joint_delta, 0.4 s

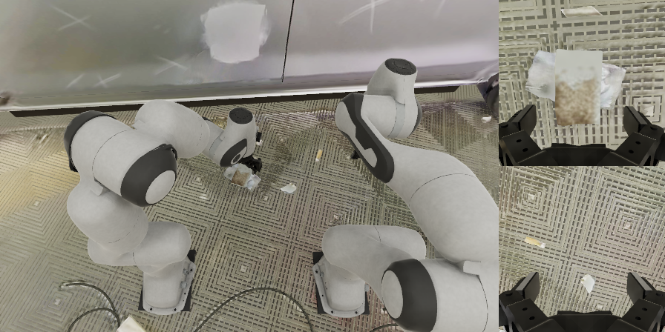R joints -1 -41 -1 -153 1 112 44, 331 -306 320, 0 2 -100, -100 2 0, 85. L joints 2 1 -38 -150 3 152 -63, 353 48 107, 1 0 -100, -34 -94 -1, 85. Camera -193 19 1129, 48 0 -88, 1 -100 0

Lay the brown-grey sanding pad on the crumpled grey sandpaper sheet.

L474385489477367426578501
